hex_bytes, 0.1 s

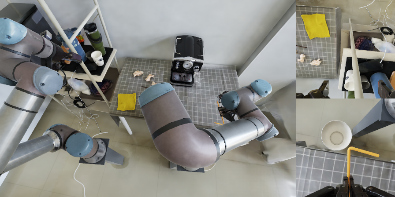R 435 791 325, -9 100 2, -100 -9 -1, 4. L -412 496 514, 4 87 49, -100 0 8, 88. Camera 930, -3 87 49, 100 4 0

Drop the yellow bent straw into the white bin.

94D7537C77607B48ADFFA800800800800800800000
